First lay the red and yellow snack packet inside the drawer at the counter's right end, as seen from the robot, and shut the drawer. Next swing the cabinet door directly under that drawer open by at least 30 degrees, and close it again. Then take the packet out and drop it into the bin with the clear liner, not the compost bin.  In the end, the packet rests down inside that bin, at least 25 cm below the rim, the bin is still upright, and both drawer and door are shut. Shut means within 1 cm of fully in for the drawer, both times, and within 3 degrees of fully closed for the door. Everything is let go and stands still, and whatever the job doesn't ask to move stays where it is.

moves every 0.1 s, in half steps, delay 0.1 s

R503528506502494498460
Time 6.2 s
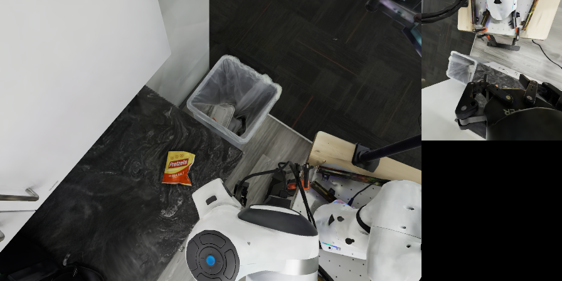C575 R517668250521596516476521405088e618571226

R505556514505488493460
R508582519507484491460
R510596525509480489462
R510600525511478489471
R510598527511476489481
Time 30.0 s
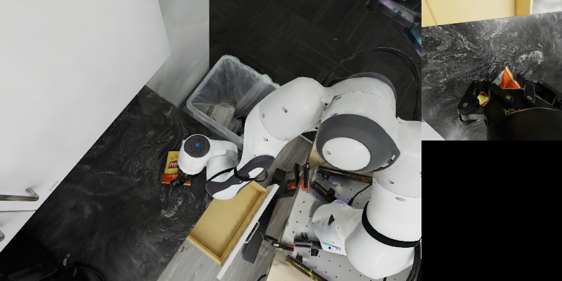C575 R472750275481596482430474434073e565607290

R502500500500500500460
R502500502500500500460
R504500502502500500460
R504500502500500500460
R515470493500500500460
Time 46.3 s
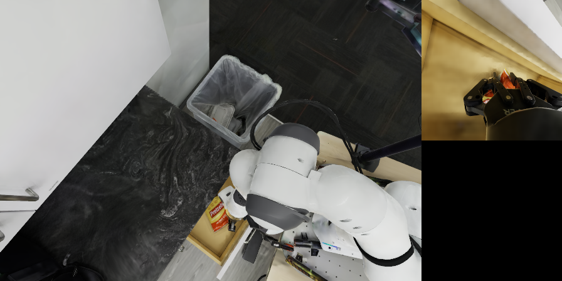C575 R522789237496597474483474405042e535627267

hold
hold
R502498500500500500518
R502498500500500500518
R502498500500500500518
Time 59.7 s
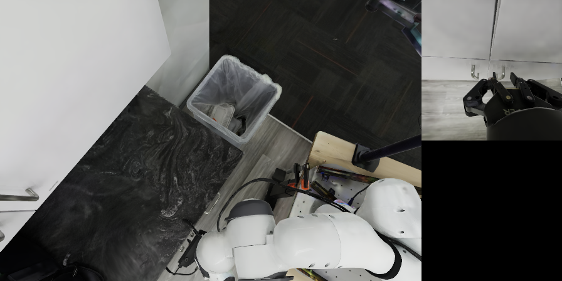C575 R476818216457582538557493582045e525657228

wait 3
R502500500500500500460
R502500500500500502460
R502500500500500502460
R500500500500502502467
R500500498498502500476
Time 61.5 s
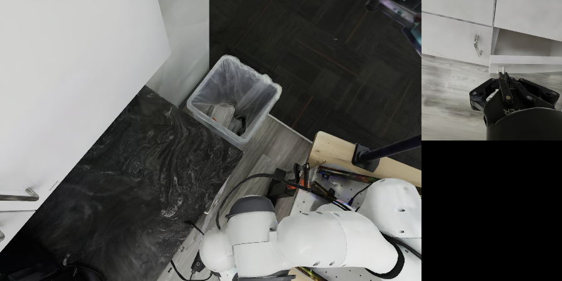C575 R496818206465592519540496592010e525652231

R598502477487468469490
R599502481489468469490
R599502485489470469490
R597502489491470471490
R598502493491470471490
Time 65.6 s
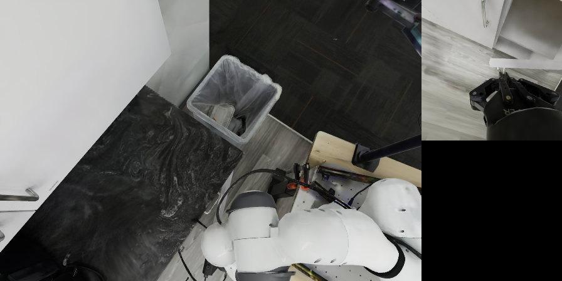C575 R506818203477597510525496597010e525651233

R403502533513534531490
R407502536515534531490
R409502538515534531490
R417500539517532529490
R429502536514530525490
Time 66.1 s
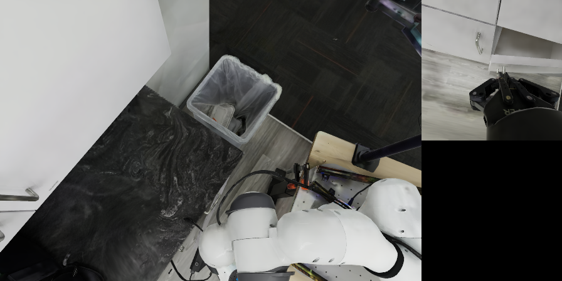C575 R489817209464591522541494591010e525653232

R443502531512526523490
R462502523510520517490
R470502521509518515490
R476502518507516513490
R477502516507516513490
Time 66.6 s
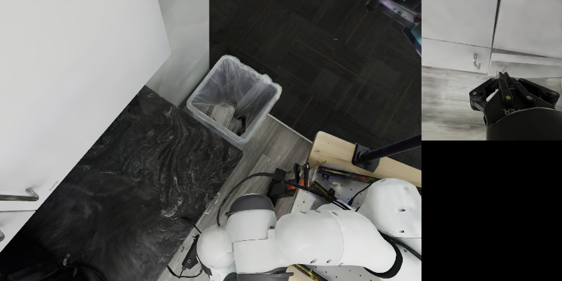C575 R481817213460587530549493587011e525655231

R479502516507514513490
R481502516507514513490
R483502514507514511490
R483502514507514511490
R485502513507512511490
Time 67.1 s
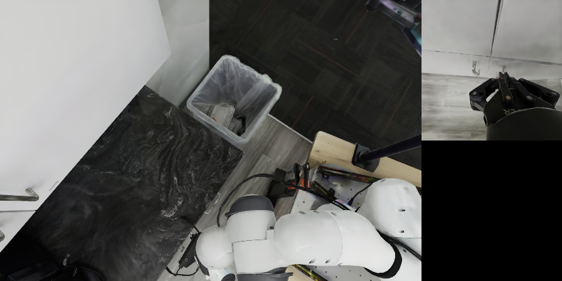C575 R477817215458585533553493585011e525656231

R491502509507510509490
R495502507505510510490
R495502507505508510490
R495502507505508508490
R495502507505508508490
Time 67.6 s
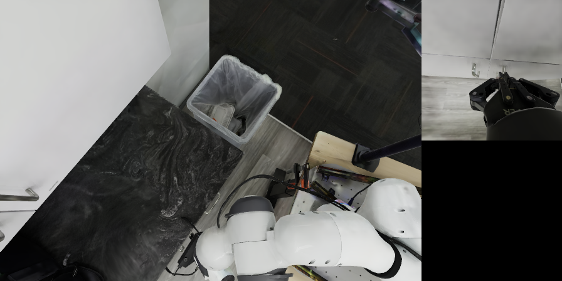C575 R476817216458584535554492584011e525656230

R495502507503508508490
R495502507503508508490
R495502507503506506490
R495502507500504504490
R495502507
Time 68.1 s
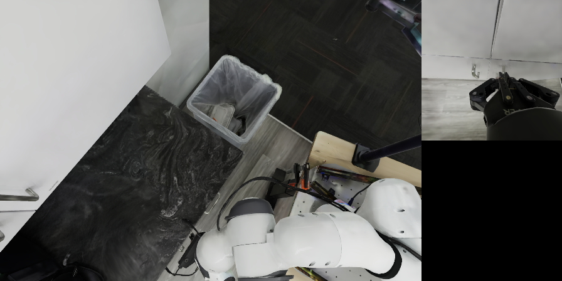C575 R476817216457582537556492583011e525657229

R495502507
R495502507
R495502507
R495500507500504504528
R495500507500504504528
R495500507500504504527
R499500494496504502519
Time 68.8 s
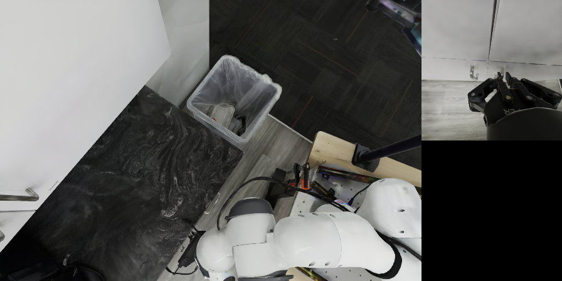C575 R476817218456581539556491582024e525657229

R515478469494502501510
R526454454494500501500
R538430456489508507500
R545406468485514513500
R543396484480522520500
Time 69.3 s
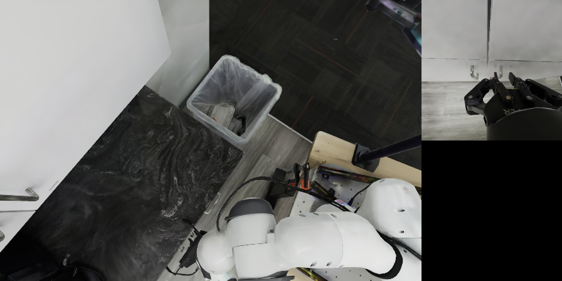C575 R479814216456581539561495579038e525653229

R540394498476526524500
R539396509472528529500
R539400513470530529500
R539402513468530529500
R537402511468530529500
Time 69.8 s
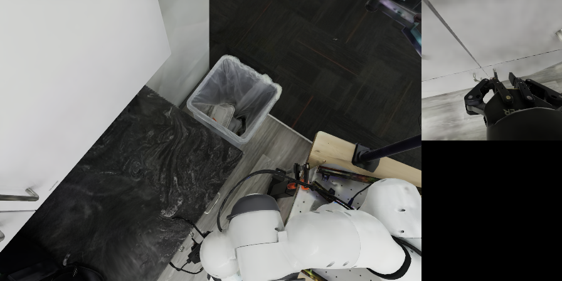C575 R484800218450578537575517564038e526639232

R537402509469532531500
R535402509469532531500
R535410509473534531500
R533416511476536528500
R531432513482538526500
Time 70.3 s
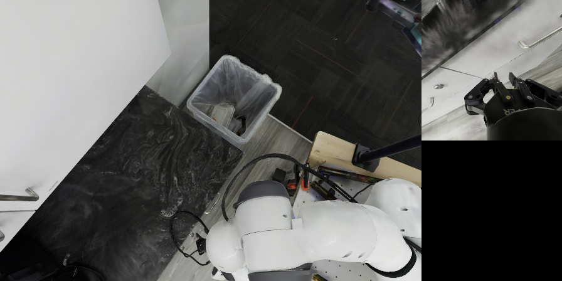C575 R489789223445574538582541539038e528630238

R527444516488542523500
R528456518492546519500
R526464518495548516500
R524468516495548514500
R524472516495548514500
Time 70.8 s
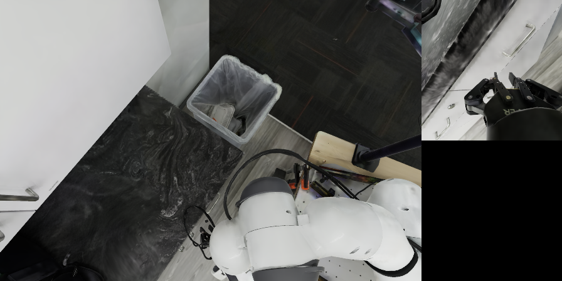C575 R493783228449570550584551515038e529627239

R522478516495550514500
R520480518497550514500
R518484517497550514500
R517490515495550514500
R519492514495552514500
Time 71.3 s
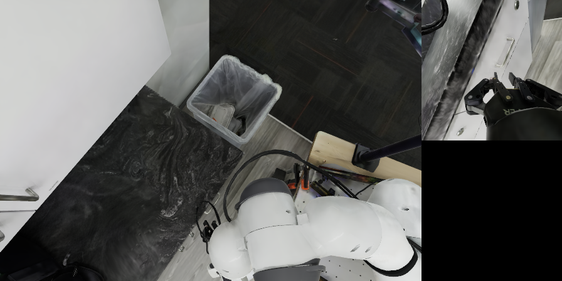C575 R497780235461565565580559489038e529627239

R520494516495552514500
R518494517495552514500
R517494515495552514500
R510506519497538510500e497512512
R502516522497526506500e497516512
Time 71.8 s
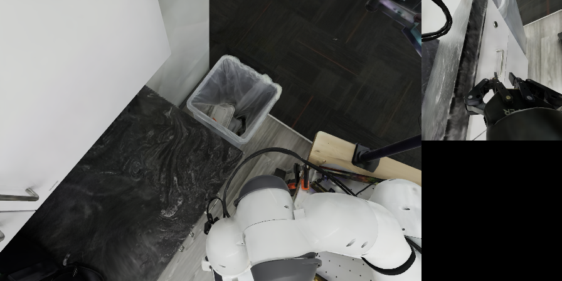C575 R501778241480562576565566463038e528629241

R498524522496514504500
R497522514496508502500
R497522510496504500500
R494520505
R492518503
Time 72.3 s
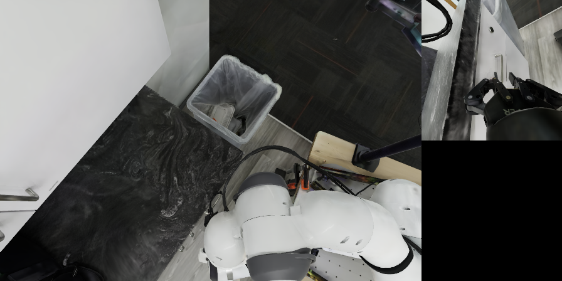C575 R501781246484561578561568459038e528632242

R490518501494500501500
R488518501492498503500
R486518501492498503500
R486518501492496503500
R488516495492496503500
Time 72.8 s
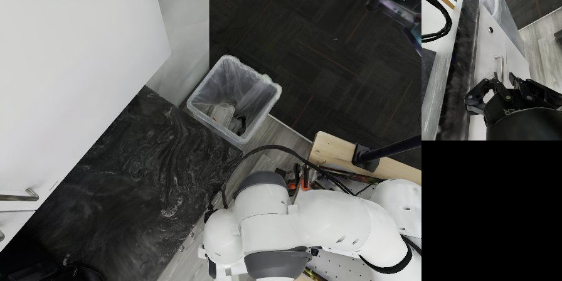C575 R501784250486561578561568459038e527634243

R489512491492496501500
R491510487492496501500
R489508485492496503500
R489506485492496503500
R489506485492496503500
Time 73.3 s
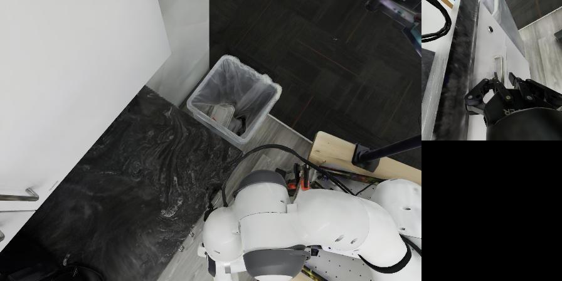C575 R501784250486561578561568458038e527634244

R491504489494496501500
R495502492
R498500496
hold
hold
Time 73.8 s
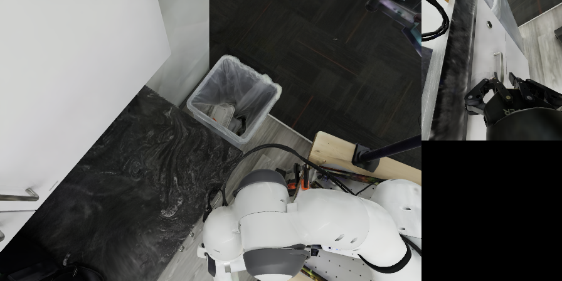C575 R500786249484563576561567457038e527634244

R500496498
R502496498
R502496498
hold
R502496502
R502496502
R502496502
R502496502
R502496502502500500462
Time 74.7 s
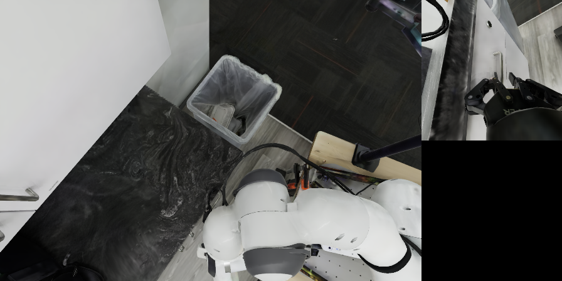C575 R500786248484563576561567457038e527634244

R500494500502500500462
R500494500502500500464
R502492500502500500474
R521494488500502496483
R544498472499502492490
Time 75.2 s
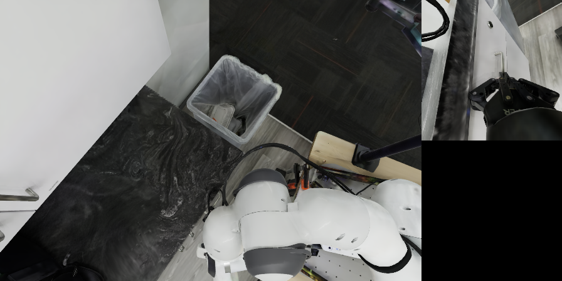C575 R499785248484563576561567458010e527634244

R563498458497504488490
R578498449497506484490
R582498447497506484490
R576498451499506484490
R567498458499506486490
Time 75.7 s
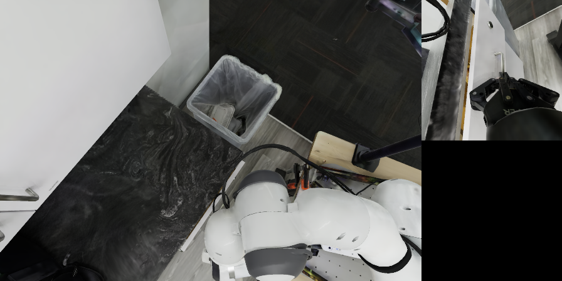C575 R507785243488565575564563456010e527633244

R548498472501504490490
R538498477501504492490
R534498481503504492490
R532498481503504492490
R534498481503504492490
